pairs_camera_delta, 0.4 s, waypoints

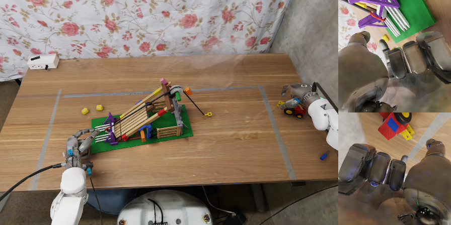R 508 -51 1004, 4 36 93, -34 88 -32, 49, tips -50 -135 242, -46 -194 242, -19 -148 138, 2 -149 134, 22 -157 126. L -306 75 938, 60 -37 71, -75 3 66, 22, tips -70 153 225, -69 183 225, -35 155 127, -17 158 124, 2 165 116. Camera 896, 0 -56 -83

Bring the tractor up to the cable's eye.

R: position x=+75 y=-7 z=+6 rotation rx=-10.3 ry=-3.8 rz=+11.1 grip=+2 thumb thumb_x=+0 thumb_y=+0 thumb_z=+0 index index_x=+0 index_y=+0 index_z=+0 middle middle_x=+0 middle_y=+0 middle_z=+0 ring ring_x=+0 ring_y=+0 ring_z=+0 little little_x=+0 little_y=+0 little_z=+0 | L: position x=+0 y=+0 z=+0 rotation rx=+0.0 ry=+0.0 rz=-0.1 grip=+1 thumb thumb_x=+0 thumb_y=+0 thumb_z=+0 index index_x=+0 index_y=+0 index_z=+0
